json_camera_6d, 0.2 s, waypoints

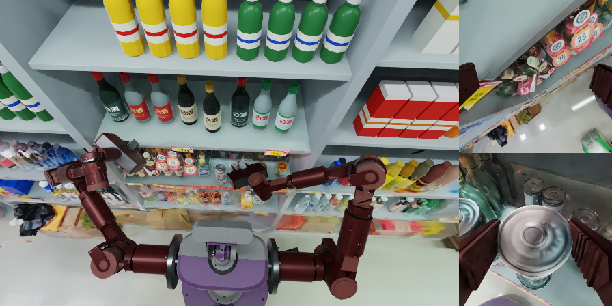R 43 64 1176, -31 -32 90, 92 -32 21, 52. L -376 -5 959, 2 -5 100, 74 67 2, 92. Camera 1194, 1 -53 -85
{"right": {"position": [0.043, 0.064, 1.176], "rotation": [-0.222, -0.893, -0.391, 0.924, -0.321, 0.208], "gripper": 0.052}, "left": {"position": [-0.376, -0.005, 0.959], "rotation": [0.669, -0.742, -0.050, 0.743, 0.669, 0.019], "gripper": 0.092}}

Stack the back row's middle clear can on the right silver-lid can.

{"right": {"position": [0.043, 0.067, 1.176], "rotation": [-0.224, -0.893, -0.391, 0.923, -0.323, 0.207], "gripper": 0.041}, "left": {"position": [-0.376, -0.005, 0.959], "rotation": [0.669, -0.742, -0.048, 0.743, 0.669, 0.019], "gripper": 0.092}}
